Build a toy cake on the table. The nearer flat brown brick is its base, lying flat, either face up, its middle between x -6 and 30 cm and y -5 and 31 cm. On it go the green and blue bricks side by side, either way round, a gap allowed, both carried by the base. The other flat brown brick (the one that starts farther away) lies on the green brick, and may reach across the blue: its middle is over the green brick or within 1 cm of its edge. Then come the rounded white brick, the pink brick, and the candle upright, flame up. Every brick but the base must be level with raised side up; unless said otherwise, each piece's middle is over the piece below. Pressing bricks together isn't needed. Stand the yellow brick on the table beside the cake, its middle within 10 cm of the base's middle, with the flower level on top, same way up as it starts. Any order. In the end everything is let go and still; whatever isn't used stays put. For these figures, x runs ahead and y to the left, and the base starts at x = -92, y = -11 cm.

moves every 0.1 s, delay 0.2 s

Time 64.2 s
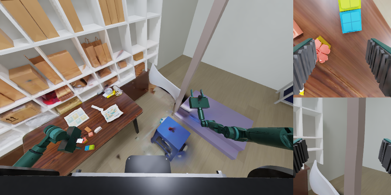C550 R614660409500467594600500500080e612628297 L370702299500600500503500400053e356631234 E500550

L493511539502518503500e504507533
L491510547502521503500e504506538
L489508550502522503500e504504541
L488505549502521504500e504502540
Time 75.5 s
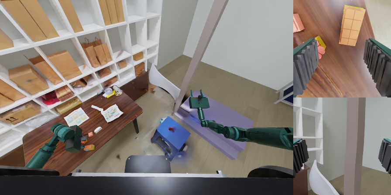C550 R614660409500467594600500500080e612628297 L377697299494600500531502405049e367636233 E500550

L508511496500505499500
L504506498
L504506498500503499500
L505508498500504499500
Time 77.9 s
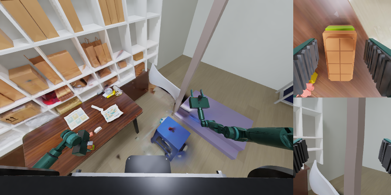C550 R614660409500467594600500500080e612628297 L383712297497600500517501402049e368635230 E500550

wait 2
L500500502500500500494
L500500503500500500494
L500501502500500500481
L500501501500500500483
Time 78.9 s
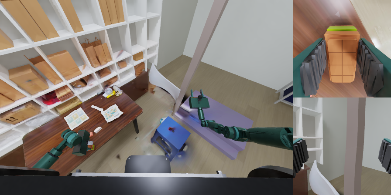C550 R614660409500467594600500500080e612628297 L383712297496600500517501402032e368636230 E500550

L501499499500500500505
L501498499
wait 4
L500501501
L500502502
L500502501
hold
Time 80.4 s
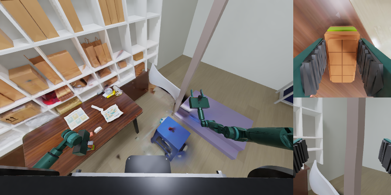C550 R614660409500467594600500500080e612628297 L384712297496600500517500402038e368636230 E500550

hold
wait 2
L500485500
L500470500
L489469503501492500500
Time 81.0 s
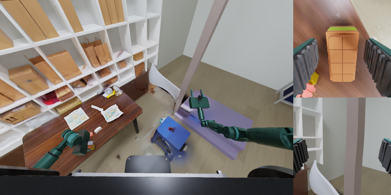C550 R614660409500467594600500500080e612628297 L384710297496600500517500401049e368636231 E500550

L478471507501483500500
L485484505500489500500
L497496502
hold
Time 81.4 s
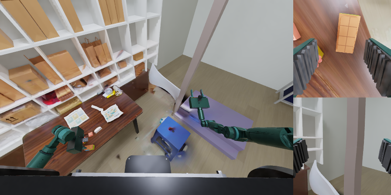C550 R614660409500467594600500500080e612628297 L378698299496600500532502405049e367636232 E500550

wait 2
L499504506500499500500e500501504
L494511520500496500500e499503517
L489516537501492499500e498504531
L486518548501489498500e498504541
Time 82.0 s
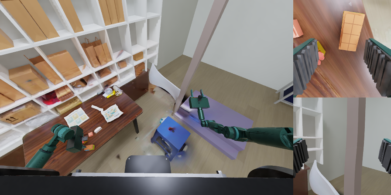C550 R614660409500467594600500500080e612628297 L378701302497600499533500406049e367636237 E500550

L485516550501489498500e498502544
L488511543501490498500e499500537
L492506528501493498500e499499524
L497502511e500500510
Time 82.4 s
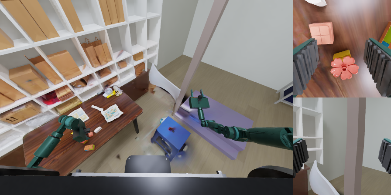C550 R614660409500467594600500500080e612628297 L372708321500600500548500412049e366637250 E500550

L500500502
hold
hold
hold
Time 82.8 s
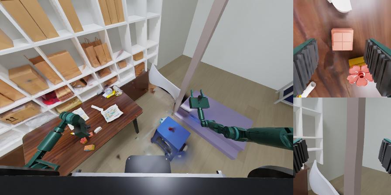C550 R614660409500467594600500500080e612628297 L371708325501600501550501413049e366637255 E500550

L499507500
L500513500
L501514499499499501500
L501512499
L500512499
L500513500
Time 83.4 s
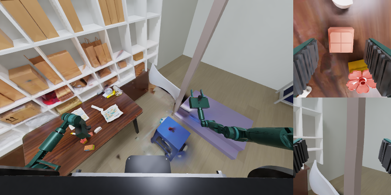C550 R614660409500467594600500500080e612628297 L371713324500600500551500414049e367637255 E500550

L500515500
L500515500
L500509500
L501502501500500500478
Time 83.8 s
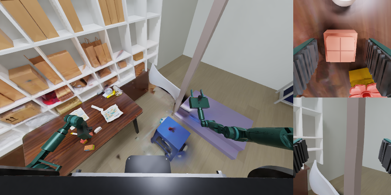C550 R614660409500467594600500500080e612628297 L371719324500600500551500414049e368638255 E500550

L500500501500500500478
L500500500500500500486
L500501500500500500495
L500501500500500500495
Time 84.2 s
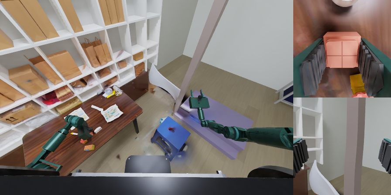C550 R614660409500467594600500500080e612628297 L371720324500600500551500414032e368638255 E500550

L500500500500500500495
L500485500500500500505
L500471500
L486468508
L472471516
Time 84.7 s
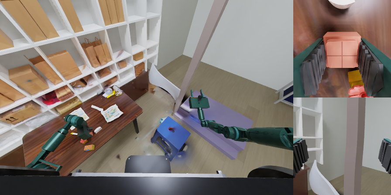C550 R614660409500467594600500500080e612628297 L371714324500600500551500414032e367637256 E500550

L481484512
L495495504
hold
hold
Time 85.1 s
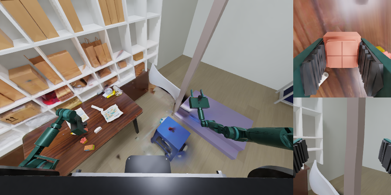C550 R614660409500467594600500500080e612628297 L364706329500600500551501414032e363635260 E500550

hold
L496510502e500501500
L490527506501501499500e502501503
L489528506e503501503
L494514502e502501502
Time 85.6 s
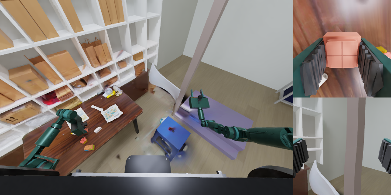C550 R614660409500467594600500500080e612628297 L362711329500600500550500413032e363635260 E500550

L499503501
hold
hold
hold
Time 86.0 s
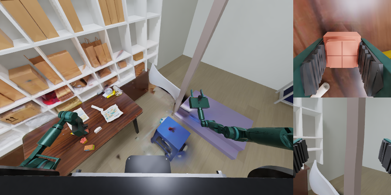C550 R614660409500467594600500500080e612628297 L360715330501600500550500414032e364636260 E500550

L500506501
L500512501
L500512500
L500508500
L500505500
L500503500499500500517
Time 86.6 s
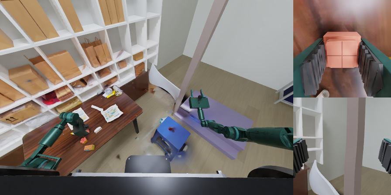C550 R614660409500467594600500500080e612628297 L360719330501600501551500414032e364636261 E500550

L500501500499500500517
L501500501500500500510
hold
hold
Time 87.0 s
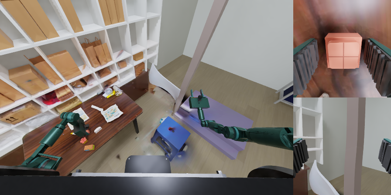C550 R614660409500467594600500500080e612628297 L360720330501600500551500414049e364636261 E500550

hold
L500486500
L500471500
L512471503499492500532
L524476507497485499532
L529478508496483499523
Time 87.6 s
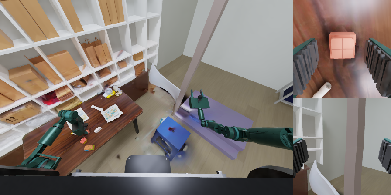C550 R614660409500467594600500500080e612628297 L362711330500600499555499417058e366636263 E500550

L530477510497483499511
L518487507499491499500
L504498502
hold
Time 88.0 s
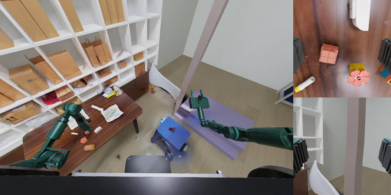C550 R614660409500467594600500500080e612628297 L374702335503600496571495430081e372637269 E500550

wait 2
L500500500499498500500e500500502
L500502501498495500500e501500504
L498503501498491499500e501499506
L498504502497486499500e501498508
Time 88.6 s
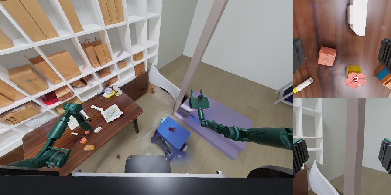C550 R614660409500467594600500500080e612628297 L374703334503600494573494432081e373637270 E500550

L498506502495481499500e501497512
L499506503494478499500e501496514
L500506503493476499500e501496516
L501505503493474499500e501495517
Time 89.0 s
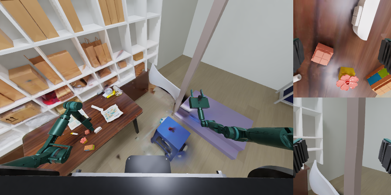C550 R614660409500467594600500500080e612628297 L373705335507599489589489455081e373636275 E500550

L502505503492472499500e501495517
L504505502491471499500e501494519
L506503502490471499500e502493518
L507502502489472500500e502492519
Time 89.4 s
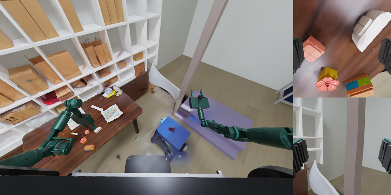C550 R614660409500467594600500500080e612628297 L373707335515597481599485497081e374633282 E500550

L509502501489473500500e501492518
L510501501489474500500e501492516
L511499501489475500500e501492516
L511498501490477500500e501493514
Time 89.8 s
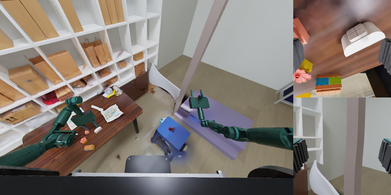C550 R614660409500467594600500500080e612628297 L377708335524593473591488540081e375630289 E500550

L511498501490480499500e501493514
L510498501491484500500e501493513
L509498501493487500500e501495509
L507498501495490500500e500496507
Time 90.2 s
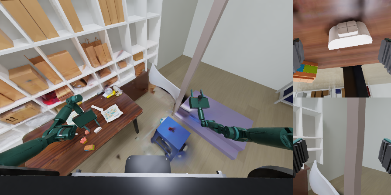C550 R614660409500467594600500500080e612628297 L381708336533589468574496567081e375627294 E500550

L504499500496494500500e500497505
Le500498503
hold
hold
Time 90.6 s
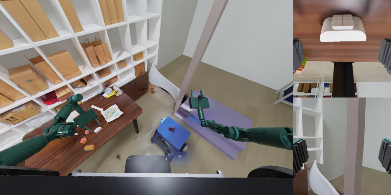C550 R614660409500467594600500500080e612628297 L383707336537587467568500573081e375626297 E500550

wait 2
L501506500
L502512500500499500500
L502513500500498500500
L502509500
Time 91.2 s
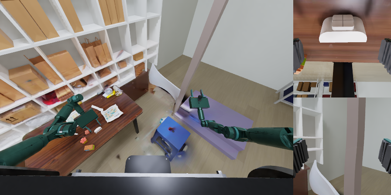C550 R614660409500467594600500500080e612628297 L384710335537587467567500574081e375625297 E500550

L502509500
L502513499
L502514498
L503513498
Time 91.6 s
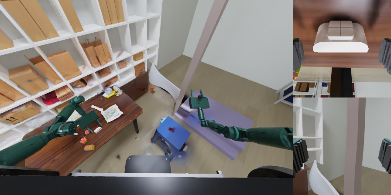C550 R614660409500467594600500500080e612628297 L385714335538586467566500575081e376625298 E500550

L502508499
L500503500500500500478
L500501500500500500478
L500500500500500500487
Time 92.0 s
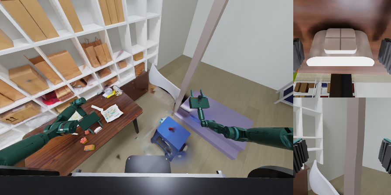C550 R614660409500467594600500500080e612628297 L386718335538586467566500575072e376624299 E500550

L500500500500500500495
L500500500500500500495
L500500500500500500495
L500486500500500500505
L500471500
L500480495501497507500
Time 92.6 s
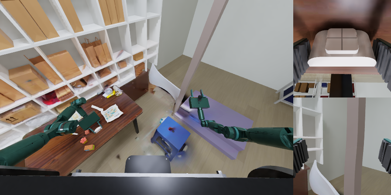C550 R614660409500467594600500500080e612628297 L385715335537587467566500575064e376625297 E500550

L499492492503495514500
L500497489502495516500
L500496490502494517500
L499495491503494517500
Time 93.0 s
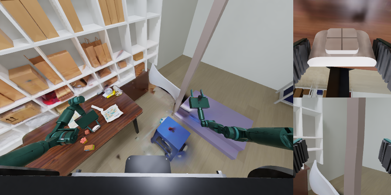C550 R614660409500467594600500500080e612628297 L384709334525593472560508580064e380632287 E500550

L499496490503494516500
L499496491502494516500
L499495492502494516500
L499495492503495516500
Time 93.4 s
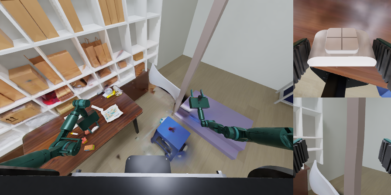C550 R614660409500467594600500500080e612628297 L384706330503597478548518586064e387636278 E500550

L499495491503495517500
L499495491502494517500
L499494492502494516500
L499494492503494516500
